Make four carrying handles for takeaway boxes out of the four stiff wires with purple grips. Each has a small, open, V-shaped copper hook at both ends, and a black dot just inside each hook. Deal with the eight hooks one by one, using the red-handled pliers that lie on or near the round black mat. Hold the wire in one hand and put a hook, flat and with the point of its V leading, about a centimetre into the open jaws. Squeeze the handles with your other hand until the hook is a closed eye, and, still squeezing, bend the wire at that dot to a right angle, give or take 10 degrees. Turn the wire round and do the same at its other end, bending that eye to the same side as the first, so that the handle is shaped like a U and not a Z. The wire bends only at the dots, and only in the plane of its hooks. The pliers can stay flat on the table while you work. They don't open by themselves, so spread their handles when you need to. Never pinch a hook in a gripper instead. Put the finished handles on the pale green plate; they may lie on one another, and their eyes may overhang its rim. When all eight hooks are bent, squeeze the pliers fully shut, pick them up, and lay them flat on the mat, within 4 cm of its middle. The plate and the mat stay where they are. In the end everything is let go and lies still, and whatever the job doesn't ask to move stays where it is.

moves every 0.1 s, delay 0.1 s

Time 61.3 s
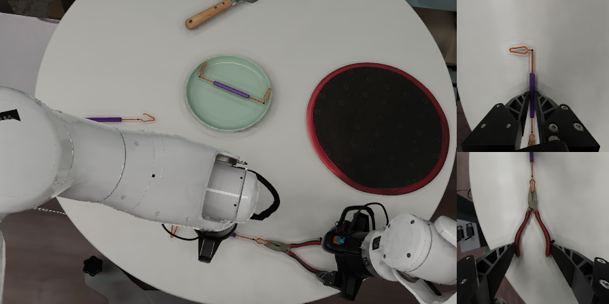C568 R552713283468594510527500596063e614628213 L503713295500600500519500598007e450589285

L499500486500481500494
L500500486500481500494e494505500
L501500486500481500494e499500500
L502499486500481500494
L503500486500481500494
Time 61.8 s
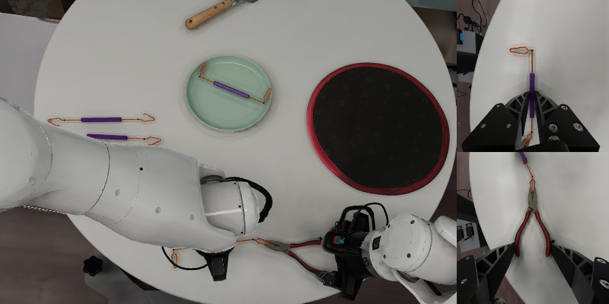C568 R552713283467594510527499596063e614628213 L502713288500600500482500598007e445593285

L505500487500481500494e502502500
L505500487500482500494e505500500
L506499488500483500494
L507499488500482500494
L508500488500481500494
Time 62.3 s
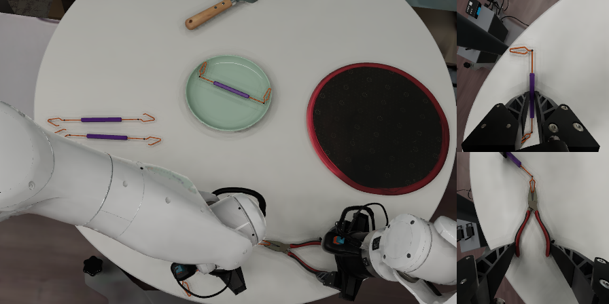C568 R552713283467594510527500596063e614628213 L505713282500600500448500585007e445596285

L509500489500482500494
L510500490500482500494
L510500490500482500494
L511500490500482500494
L512500491500482500494e501516499
